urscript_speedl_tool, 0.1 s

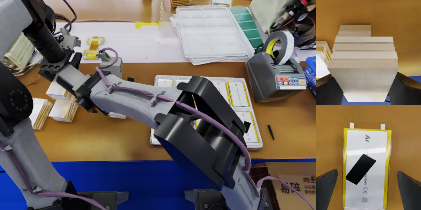R -141 496 290, 9 72 69, 99 -1 -11, 87. L -318 448 320, 1 100 -2, 99 -1 -12, 56. Camera 551, 0 89 46, 100 0 0

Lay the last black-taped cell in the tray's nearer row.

speedl(in_tool([-0.002, 0.000, 0.002, 0.00, 0.00, 0.00]), a=5) # right
rq_move(12) # right
speedl(in_tool([0.000, 0.000, 0.000, -0.03, 0.01, 0.03]), a=5) # left
rq_move(123) # left
